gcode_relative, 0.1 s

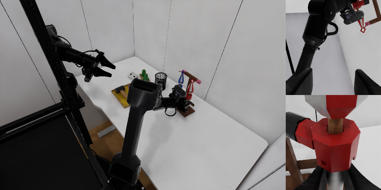R 486 -183 104, 92 -20 -33, -22 -98 0, 18. L 157 32 326, 63 -70 -34, 77 56 29, 41. Camera -83 -512 696, 46 59 -67, 79 -61 0

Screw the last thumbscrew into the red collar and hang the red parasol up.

T1 G91 G1 X2.6 Y0.0 Z-0.9 A0.0 B0.0 C0.0 S0.0
